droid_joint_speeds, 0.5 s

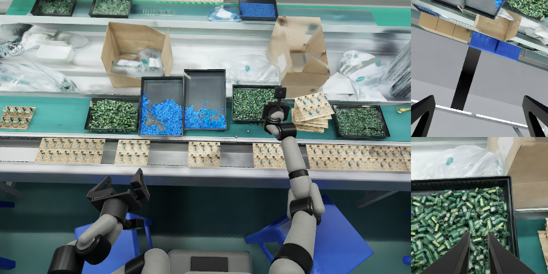R joints -48 22 -21 -66 52 35 17, 723 -240 103, 87 -4 -49, -5 -100 0, 18. L joints 32 75 126 -135 21 -46 -84, 277 255 380, 93 3 -37, -15 94 -30, 89. Camera 42 46 1064, 47 0 -88, 3 -100 2

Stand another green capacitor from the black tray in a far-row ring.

[0.46, -0.87, 1.09, -0.32, -1.41, 0.41, 0.03, 0.79, 0.00, 0.00, 0.00, 0.00, 0.00, 0.00, 0.00, 0.01]
